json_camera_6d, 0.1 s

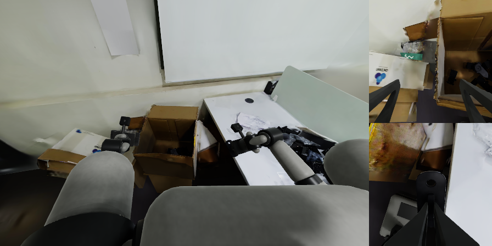R 261 134 690, -19 35 92, 95 -19 26, 9. L -306 72 718, -11 -7 99, 99 12 12, 89. Base. Camera 702, -2 -71 -71
{"right": {"position": [0.261, 0.134, 0.690], "rotation": [-0.266, -0.919, 0.292, 0.946, -0.190, 0.262], "gripper": 0.009}, "left": {"position": [-0.306, 0.072, 0.718], "rotation": [0.128, -0.990, -0.055, 0.985, 0.121, 0.123], "gripper": 0.089}, "base": [0.000, 0.000, 0.000]}

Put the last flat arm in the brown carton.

{"right": {"position": [0.239, 0.123, 0.698], "rotation": [-0.289, -0.921, 0.260, 0.940, -0.222, 0.258], "gripper": 0.000}, "left": {"position": [-0.306, 0.072, 0.718], "rotation": [0.129, -0.990, -0.057, 0.985, 0.121, 0.124], "gripper": 0.089}, "base": [0.000, 0.000, 0.000]}
